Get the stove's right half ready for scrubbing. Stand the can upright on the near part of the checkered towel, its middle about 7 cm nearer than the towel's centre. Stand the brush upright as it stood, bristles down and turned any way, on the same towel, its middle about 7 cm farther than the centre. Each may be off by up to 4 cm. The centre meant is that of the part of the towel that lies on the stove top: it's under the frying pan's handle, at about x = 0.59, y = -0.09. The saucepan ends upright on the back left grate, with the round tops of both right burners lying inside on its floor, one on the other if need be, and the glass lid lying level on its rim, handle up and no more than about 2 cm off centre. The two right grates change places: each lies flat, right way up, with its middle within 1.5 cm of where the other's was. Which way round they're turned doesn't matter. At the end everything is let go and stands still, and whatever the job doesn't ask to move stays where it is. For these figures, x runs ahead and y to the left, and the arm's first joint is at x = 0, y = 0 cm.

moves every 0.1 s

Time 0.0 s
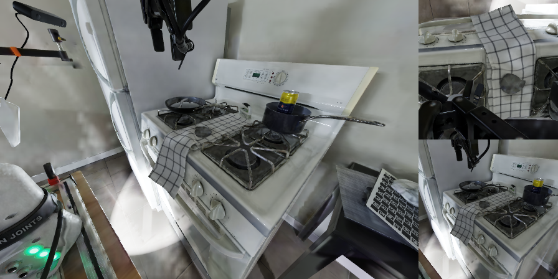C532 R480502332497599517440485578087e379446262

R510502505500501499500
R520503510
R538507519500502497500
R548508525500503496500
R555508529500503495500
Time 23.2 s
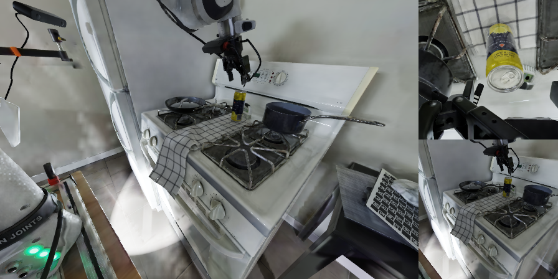C532 R534525411530594515454501589087e426450321

hold
hold
hold
hold
hold
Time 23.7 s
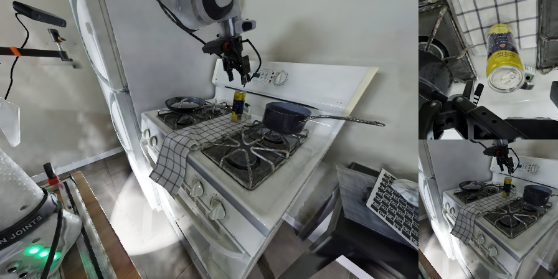C532 R534525410530594515454501589087e426450321

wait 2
R503511502
R507523504
R511533506
R513534507
R510526506
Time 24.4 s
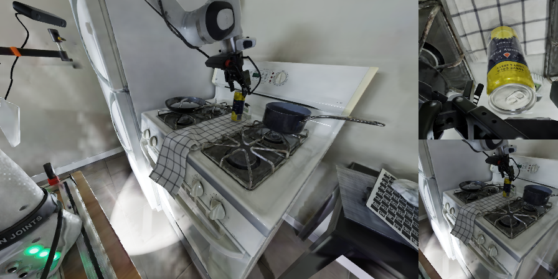C532 R537538412531594515454501589087e429453325

R508521505
R504510503501500500460
R502503502501500500460
R500499501500500500460
R500500500500500501467
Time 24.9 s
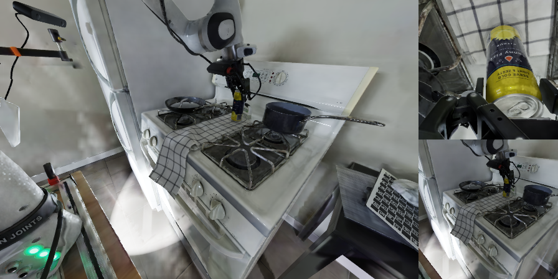C532 R539542413531594515454500589063e431455327

R500500500500500501475
R500500500500500501483
R500500501500500500483
R500500501500500500483
R500489501
R500478501
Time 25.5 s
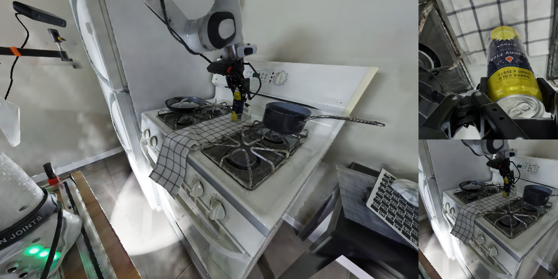C532 R539540413531594516454500589059e431455327

R500458500
R500447499
R499441498
R498442497
R481456482
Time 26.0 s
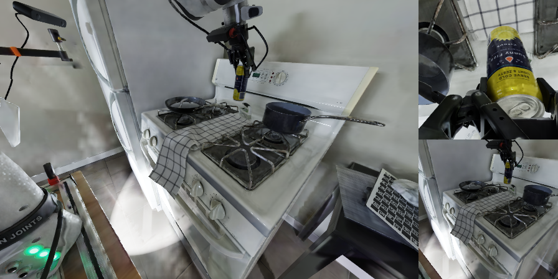C532 R537513412531594516454500589059e427451320

R465470468
R450488456
R449496455
R450501455
R451500456
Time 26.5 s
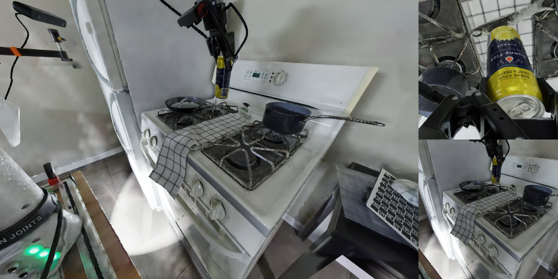C532 R512508390530594515454500589059e411440295

R454506460
R458516462
R476535478
R491544491
R502549501
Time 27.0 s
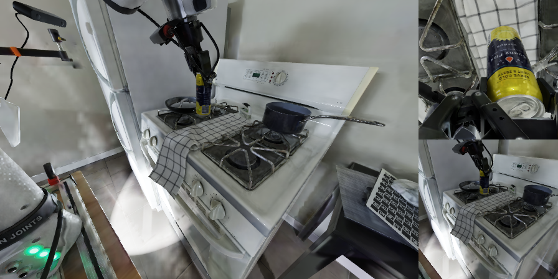C532 R497524377530594515454500589059e401439278

R504547502
R503535501
R503527501
R503515501
R503509501
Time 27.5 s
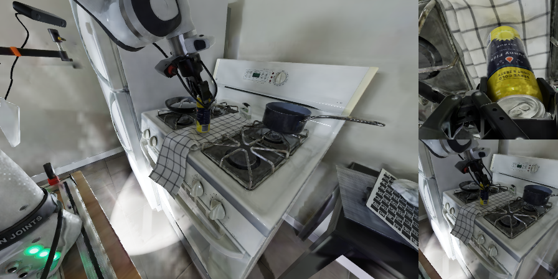C532 R497541377530594516454500589059e405439284

R503503500
R503501500
R503500500500500500528
R503500500500500500528
R503500501500500500528
